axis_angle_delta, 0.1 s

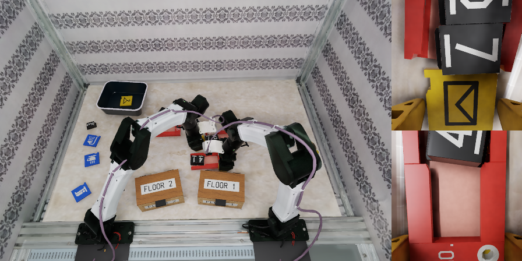R 279 -119 16, -2 34 -94, 100 6 0, 70. L 371 -28 14, 3 -20 -98, -98 -21 1, 59. Camera -167 -41 893, 56 2 -83, -1 -100 -3

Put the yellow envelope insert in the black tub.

right position: 0.0 0.0 0.0; rotation: 0.88 0.46 0.09 0.1; gripper: 6.1
left position: 0.0 0.2 0.3; rotation: 0.95 0.02 0.31 0.3; gripper: 4.9
